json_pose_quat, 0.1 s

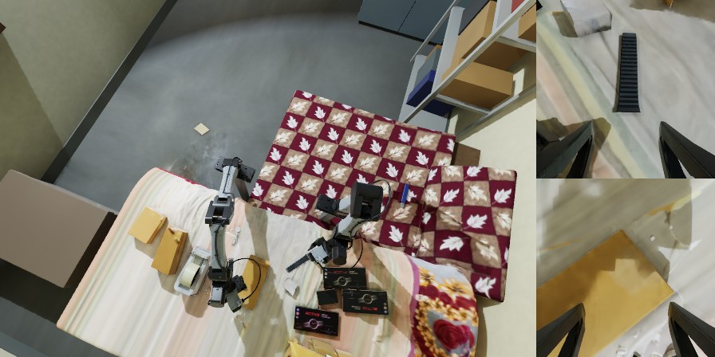R 543 -20 88, 27 49 -83, 82 -57 -8, 74. L 252 248 76, 52 -37 -77, -57 -82 1, 60. Camera 326 39 1331, -27 -11 -96, -37 93 0
{"right": {"position": [0.543, -0.020, 0.088], "rotation": [0.166, -0.853, -0.433, -0.239], "gripper": 0.074}, "left": {"position": [0.252, 0.248, 0.076], "rotation": [0.106, 0.898, -0.281, 0.321], "gripper": 0.060}}

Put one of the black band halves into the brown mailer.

{"right": {"position": [0.549, -0.004, 0.093], "rotation": [0.180, -0.834, -0.455, -0.254], "gripper": 0.073}, "left": {"position": [0.252, 0.246, 0.077], "rotation": [0.110, 0.896, -0.285, 0.322], "gripper": 0.059}}
